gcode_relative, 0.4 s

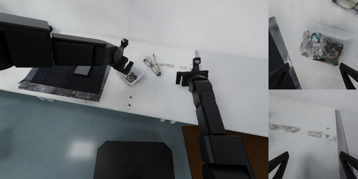R 601 -266 58, 82 -8 -56, -1 -99 14, 99. L 607 95 88, 30 -16 -94, -47 -88 0, 99. Base. Camera 217 25 580, 47 -1 -88, 2 -100 2

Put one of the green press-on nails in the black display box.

M100 (base) 17.3 -11.2 0.0
